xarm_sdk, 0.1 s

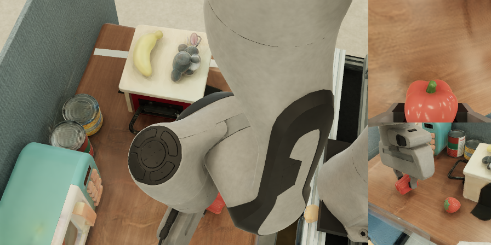R 256 78 42, -23 -18 -96, -24 -94 23, 42. Camera 241 316 796, 10 -43 -89, -97 -22 0
arm.set_servo_cartesian([255.7, 78.2, 41.8, 166.3, 9.7, -16.7])
arm.set_gripper_position(453)

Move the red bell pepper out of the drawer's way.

arm.set_servo_cartesian([260.4, 80.6, 30.8, 166.7, 9.8, -16.3])
arm.set_gripper_position(411)
